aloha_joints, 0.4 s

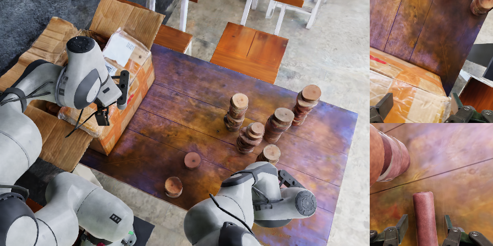R joints -59 -41 101 -166 111 138 -42, 319 -157 25, 21 22 -95, -24 -93 -27, 57. L joints -5 -43 28 -156 22 115 73, 307 432 263, -1 0 -100, -92 -40 1, 88. Camera -108 -40 1269, 43 19 -88, 41 -91 0
[-0.094, -0.742, 0.496, -2.719, 0.378, 2.005, 1.277, 1.00, -1.030, -0.713, 1.761, -2.890, 1.929, 2.411, -0.732, 0.65]

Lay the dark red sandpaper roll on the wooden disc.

[-0.094, -0.742, 0.496, -2.719, 0.378, 2.005, 1.277, 0.99, -1.044, -0.706, 1.778, -2.882, 1.918, 2.418, -0.723, 0.17]
